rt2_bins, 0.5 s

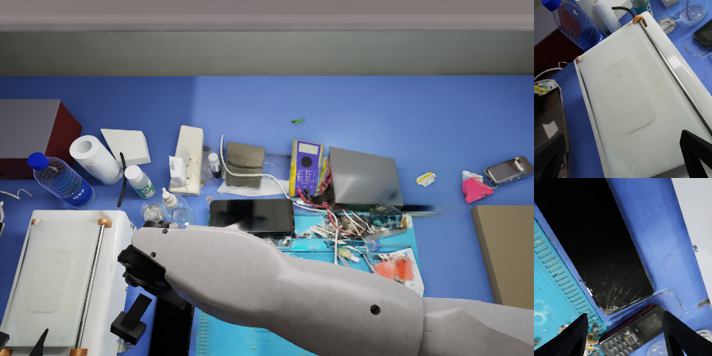R 455 199 86, -5 16 -99, 43 89 12, 58. L 379 391 187, 77 1 -64, -33 -84 -42, 89. Camera 357 22 743, 42 0 -91, 1 -100 0

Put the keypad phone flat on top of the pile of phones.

0 152 121 130 148 147 63 89 128 128 128 128 128 128 3
